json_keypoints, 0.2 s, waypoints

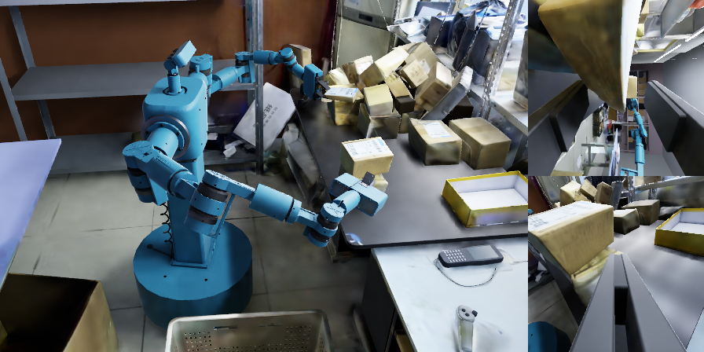R 701 -386 179, 43 86 -28, 86 -49 -17, 0. L 571 367 131, 56 -82 -9, 1 -11 99, 48. Camera 501 -1558 992, -9 82 -56, 99 11 0
{"right": {"points": [649.1, -488.8, 212.2, 692.3, -381.0, 180.5, 709.5, -390.8, 177.0]}, "left": {"points": [504.3, 466.2, 142.2, 571.5, 363.6, 164.5, 571.0, 370.9, 97.2]}}

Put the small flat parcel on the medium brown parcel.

{"right": {"points": [648.9, -488.8, 212.2, 692.2, -381.0, 180.5, 709.3, -390.7, 177.1]}, "left": {"points": [511.4, 455.7, 141.4, 578.4, 353.1, 161.5, 577.6, 360.1, 98.0]}}
